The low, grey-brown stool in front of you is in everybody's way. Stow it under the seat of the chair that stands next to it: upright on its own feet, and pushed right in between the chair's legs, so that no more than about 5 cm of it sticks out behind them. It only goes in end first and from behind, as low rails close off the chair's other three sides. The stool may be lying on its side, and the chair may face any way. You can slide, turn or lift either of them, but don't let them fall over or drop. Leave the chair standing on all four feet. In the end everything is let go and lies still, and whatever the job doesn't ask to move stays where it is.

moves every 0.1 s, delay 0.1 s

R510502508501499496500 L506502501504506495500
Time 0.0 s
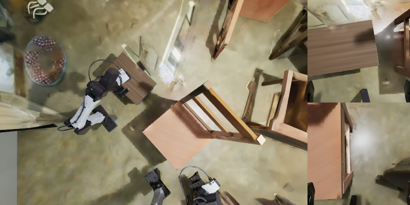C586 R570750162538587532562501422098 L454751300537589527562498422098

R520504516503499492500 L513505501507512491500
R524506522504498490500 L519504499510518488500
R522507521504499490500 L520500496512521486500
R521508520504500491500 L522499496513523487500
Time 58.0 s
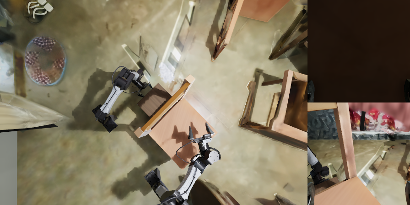C586 R568761237478508597598503521098 L489876303571537440569477568097

L499502498
L499502497
L499502497
L499502497
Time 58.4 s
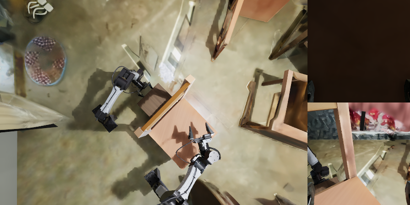C586 R568761237478508597598503521098 L489876303571537440569477568097

L499501498
L499501498
L499501498
L499501499
hold
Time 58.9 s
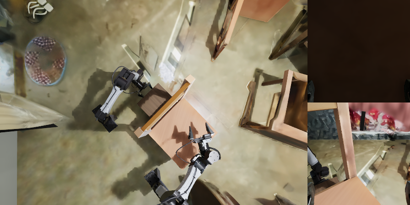C586 R568761237478508597598503521098 L488876302571537440569477568097

hold
L502498496498501498500
L505495491496503497500
L509494487496503495500
L513495485497503493500
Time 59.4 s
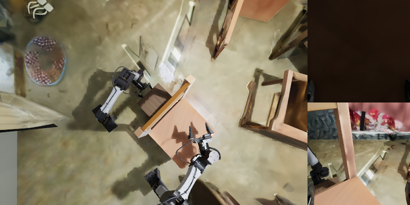C586 R568761237478508597598503521098 L489875300570535438571480568097

L514495483496502493500
L518494477495503492500
L522493471495504492500
L526492465494505493500
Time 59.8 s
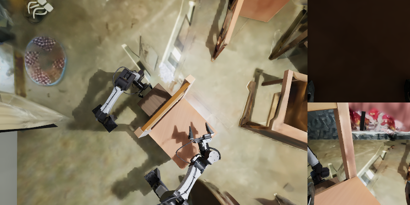C586 R568761237478508597598503521098 L491875300572534439569477568097

L527491460494506494500
L529490458494508494500
L531489455493510493500
L534488452493512492500
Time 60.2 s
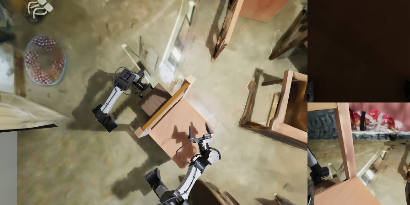C586 R568761237478508597598503521098 L491876300573535441567478571098

L536486449495513490500
L539485446497514488500
L541484444497514487495
L538484446497515487495
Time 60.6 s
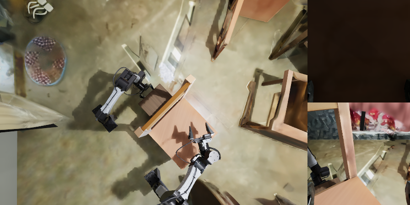C586 R568761237478508597598503521098 L492875299572536441568478570096

L545483439499516485500
L500500500500500500500
L500500500500500500500
L502498494
